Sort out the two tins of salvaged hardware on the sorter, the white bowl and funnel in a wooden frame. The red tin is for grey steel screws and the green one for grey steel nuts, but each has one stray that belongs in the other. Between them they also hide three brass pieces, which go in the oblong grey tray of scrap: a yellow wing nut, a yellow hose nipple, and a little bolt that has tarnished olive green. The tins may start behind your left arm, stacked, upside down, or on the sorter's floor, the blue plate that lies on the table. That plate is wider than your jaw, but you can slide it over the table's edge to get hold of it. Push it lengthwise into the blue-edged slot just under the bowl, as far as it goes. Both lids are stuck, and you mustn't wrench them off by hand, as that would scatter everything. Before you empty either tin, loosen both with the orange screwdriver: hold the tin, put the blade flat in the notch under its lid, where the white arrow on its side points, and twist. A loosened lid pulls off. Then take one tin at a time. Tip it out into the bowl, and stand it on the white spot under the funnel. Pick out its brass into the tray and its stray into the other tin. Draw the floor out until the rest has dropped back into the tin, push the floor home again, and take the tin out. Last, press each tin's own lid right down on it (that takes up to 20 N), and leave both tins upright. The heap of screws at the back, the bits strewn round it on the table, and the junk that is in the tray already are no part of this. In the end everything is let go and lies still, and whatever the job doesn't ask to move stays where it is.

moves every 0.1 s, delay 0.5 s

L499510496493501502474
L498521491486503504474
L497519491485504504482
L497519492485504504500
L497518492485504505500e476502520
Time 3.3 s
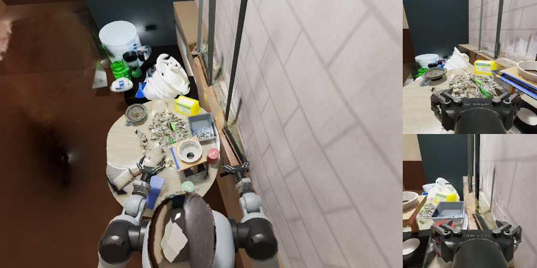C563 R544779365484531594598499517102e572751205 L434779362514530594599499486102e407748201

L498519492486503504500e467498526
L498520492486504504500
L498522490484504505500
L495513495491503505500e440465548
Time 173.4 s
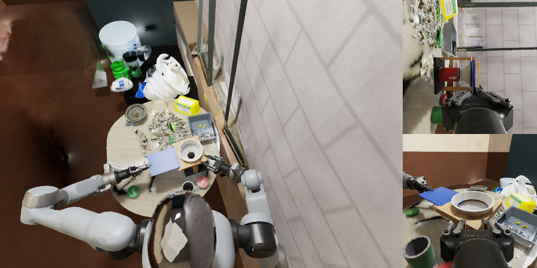C563 R501775356423539551555499583037e577764232 L435778347594500535500400501005e353698281

R501507498 L525499508e503508504
R500507498 L517499505
R500507498 L514499504
R501507498 L514500504
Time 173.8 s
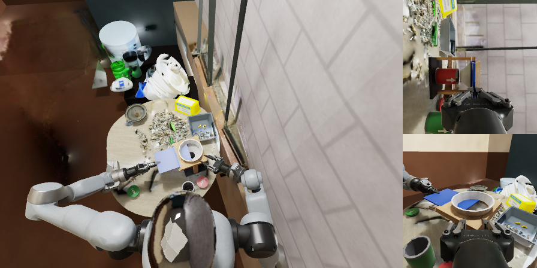C563 R501775356423539551555499583037e577764232 L446778351594500535499400501005e354700284

R501507498 L514500504
R500507498 L512500503
R500507498 L508499502
R501507498 L508499502
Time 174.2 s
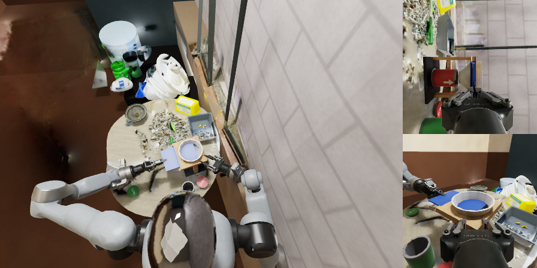C563 R501775356423539551555499583037e577764232 L454778354594500535499400501005e356703287

R501507498 L509500502
R500507498 L510500503
R500507498 L509499503
R501507498 L506499501
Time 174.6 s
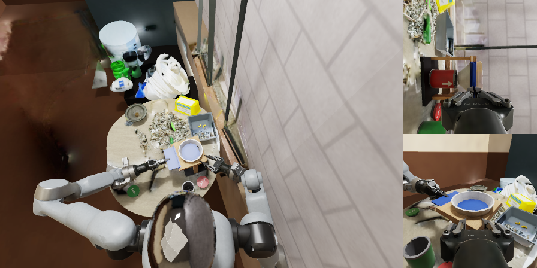C563 R501775356423539551555499583037e577764232 L458778356594500535499400501005e357704288

R501507498 L504500501
R500507498 L503500501
R500507498 L503500501
R501507498 L502500501
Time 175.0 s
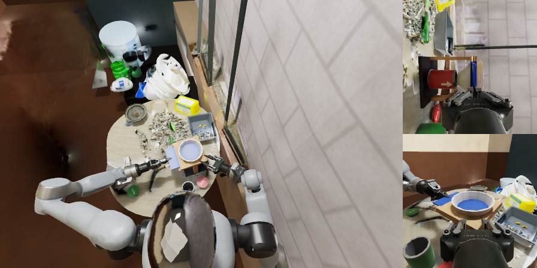C563 R501775356423539551555499583037e577764232 L460778357594500535499400501005e357704289

R501507498
R500507498
R500507498
R501507498
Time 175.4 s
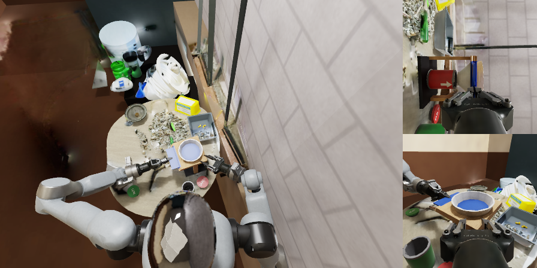C563 R501775356423539551555499583037e577764232 L461778357594500535499400501005e357705290

R501507498
R500507498
R500507498
R501507498
R501507498 L500500500500500500517
R500507498 L500500500500500500517
R500507498 L499500500500500500512
R501507498
R501507498
R500507498
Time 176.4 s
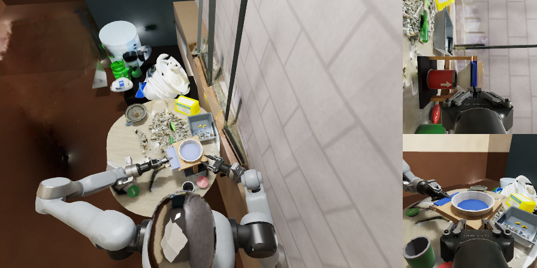C563 R501775356423539551555499583037e577764232 L461778357594500535499400501008e357705290

R500507498
R501507498
R501507498
R500507498 L487500495
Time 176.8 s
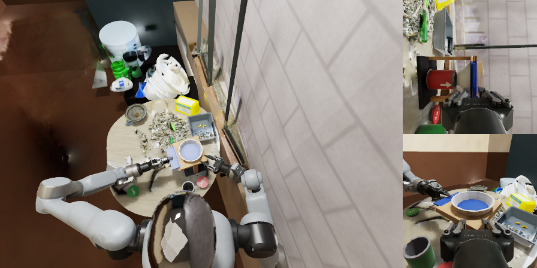C563 R501775356423539551555499583037e577764232 L462778357594500535499400501022e357704290

R500507498 L474500491
R501507498 L475505493504500503500
R501507498 L484508495508501506500
R500507498 L493509497512502507500
R500507498 L495509499515502508500
R501507498 L498510500516503509500
R501507498 L500509500516503509500
R500507498 L499509501516503509500e499503496
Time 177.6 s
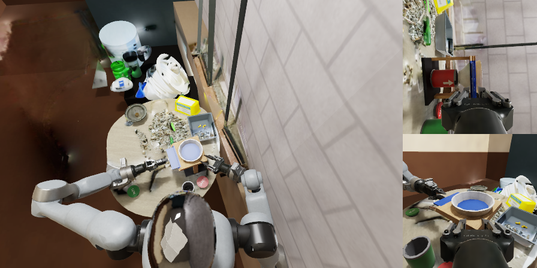C563 R501775356423539551555499583037e577764232 L454778354594500534502400496022e356703287

R500507498 L499509500515503508500e499503495
R501507498 L498510501515502508500
R501507498 L499511500515502509500
R500507498 L501509501515502509540
